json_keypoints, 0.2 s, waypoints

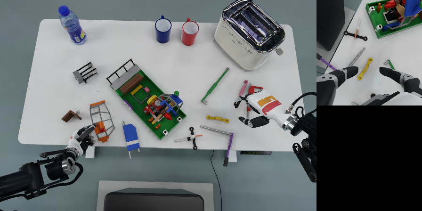R 411 -273 224, -3 55 -84, 90 38 22, 31, tips -8 105 205, -9 159 209, -16 119 145, -37 123 145, -55 128 144. L 379 245 72, 74 -66 -16, 21 44 -87, 6, tips -16 130 182, -10 166 180, 1 134 131, 21 141 129, 39 150 128. Camera 182 -12 1023, 29 1 -96, 4 -100 0
{"right": {"points": [414.5, -338.9, 324.3, 388.2, -283.0, 218.3, 434.4, -263.4, 229.7], "thumb": [-7.6, 104.8, 204.6], "index": [-8.9, 159.4, 208.6], "middle": [-16.1, 119.1, 144.9], "ring": [-36.5, 123.4, 144.8], "little": [-55.0, 128.1, 144.2]}, "left": {"points": [290.6, 323.9, 90.5, 381.7, 250.7, 60.1, 376.2, 239.1, 83.0], "thumb": [-16.4, 130.3, 181.7], "index": [-10.2, 165.6, 180.1], "middle": [1.1, 134.2, 130.9], "ring": [20.6, 141.0, 129.4], "little": [38.6, 150.0, 128.4]}}

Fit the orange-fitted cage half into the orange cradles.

{"right": {"points": [414.5, -338.8, 324.4, 385.9, -283.7, 217.8, 436.7, -262.2, 230.3], "thumb": [-7.6, 105.2, 204.5], "index": [-8.9, 159.2, 208.5], "middle": [-16.1, 119.1, 144.8]}, "left": {"points": [290.3, 324.1, 85.7, 381.0, 249.8, 58.1, 376.6, 240.8, 75.4], "thumb": [-16.4, 130.2, 181.8], "index": [-10.2, 165.5, 180.1]}}
